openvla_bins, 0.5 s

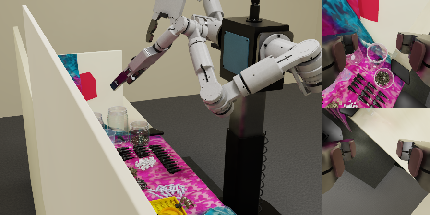R -18 -346 2322, -29 92 25, -84 -37 40, 101. L -185 -110 1984, -60 50 63, 58 -28 77, 96. Camera 870, 0 -94 -34

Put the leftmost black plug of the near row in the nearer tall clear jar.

done
